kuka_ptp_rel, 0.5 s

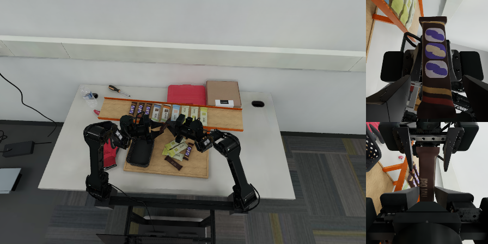R joints 37 133 56 71 -30 100, 368 55 263, 39 92 -8, 23 -1 97, 29. L joints -16 123 36 76 58 -94, 335 87 274, 27 -96 -8, 23 -2 97, 55. Camera -164 -39 1213, 51 1 -86, 7 -100 3

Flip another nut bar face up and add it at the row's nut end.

R: PTP_REL {A1 0.03, A2 -0.06, A3 -0.03, A4 -0.03, A5 0.03, A6 0.00}
R: GRIP(12.8)
L: PTP_REL {A1 0.11, A2 0.17, A3 0.24, A4 -0.11, A5 0.10, A6 0.07}
L: GRIP(54.4)
